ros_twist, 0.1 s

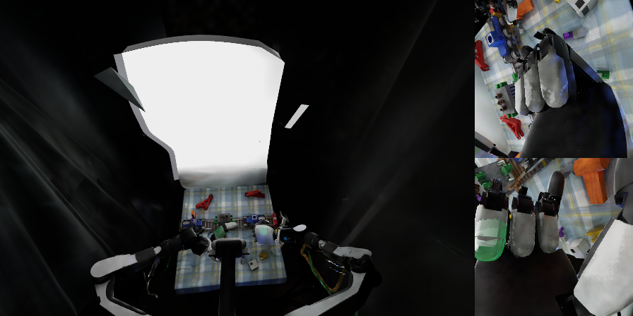R 432 -173 49, 10 -8 -99, -7 -99 8, 59, tips 51 120 67, 60 37 74, 27 85 -6, 44 78 -15, 57 75 -29. L 375 -24 154, 79 -60 -13, -24 -11 -96, 89, tips 32 -132 74, 37 -16 84, 19 -77 4, 34 -75 -9, 48 -74 -22. Camera -47 -45 1183, 64 0 -77, -3 -100 -3

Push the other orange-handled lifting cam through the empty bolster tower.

right_twist: {linear: {x: -0.058, y: 0.028, z: -0.027}, angular: {x: 0.05, y: 0.11, z: -0.01}}
right_gripper: {position: 0.048}
right_thumb: {thumb_x: 0.002, thumb_y: -0.012, thumb_z: -0.001}
right_index: {index_x: 0.001, index_y: 0.009, index_z: -0.002}
right_middle: {middle_x: 0.000, middle_y: 0.000, middle_z: 0.000}
right_ring: {ring_x: 0.000, ring_y: 0.000, ring_z: 0.000}
right_little: {little_x: 0.000, little_y: 0.000, little_z: 0.000}
left_twist: {linear: {x: 0.000, y: 0.000, z: 0.000}, angular: {x: 0.00, y: 0.00, z: 0.00}}
left_gripper: {position: 0.095}
left_thumb: {thumb_x: 0.000, thumb_y: 0.000, thumb_z: 0.000}
left_index: {index_x: 0.000, index_y: 0.000, index_z: 0.000}
left_middle: {middle_x: 0.000, middle_y: 0.000, middle_z: 0.000}
left_ring: {ring_x: 0.000, ring_y: 0.000, ring_z: 0.000}
left_little: {little_x: 0.000, little_y: 0.000, little_z: 0.000}
